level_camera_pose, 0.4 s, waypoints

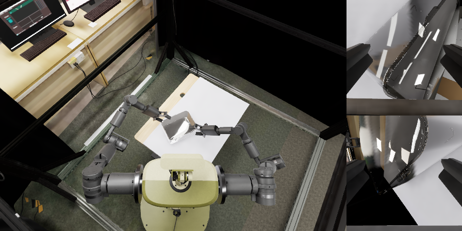R 158 1285 535, -76 60 24, 57 80 -18, 78. L -33 1291 624, 74 66 -11, 65 -75 -8, 78. Camera 1387, 1 89 46, 100 -1 0
R539821384424560524557580482078 L492823406574566489565425492078

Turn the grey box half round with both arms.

R534821381425560526557580480078 L497823409574566488565425491078
